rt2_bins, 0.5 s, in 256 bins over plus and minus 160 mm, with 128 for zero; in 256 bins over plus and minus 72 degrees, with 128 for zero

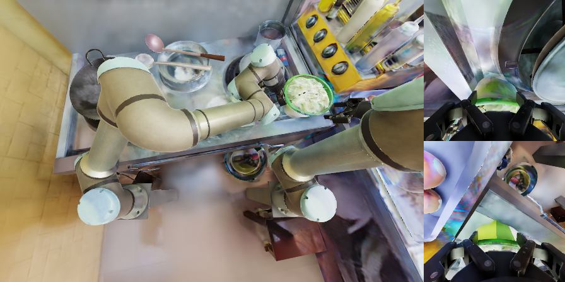R 401 -589 111, 44 41 -80, -69 72 -1, 88. L 487 -377 114, 3 -60 -80, 100 5 0, 88. Camera 54 -22 740, 31 1 -95, -2 -100 -1

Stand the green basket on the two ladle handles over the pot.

0 131 128 125 128 128 130 0 130 127 125 128 128 126 0
